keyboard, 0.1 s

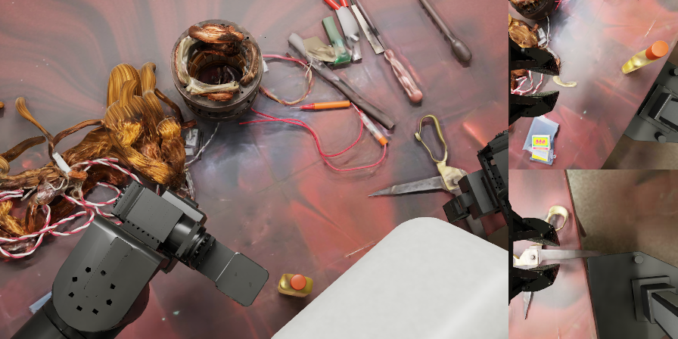R 316 1136 171, 2 100 -4, -94 0 -33, 32. L -101 1054 111, 0 100 0, -56 0 -83, 27. Camera 1154, 0 98 20, 100 0 0

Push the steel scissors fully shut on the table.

R> z2
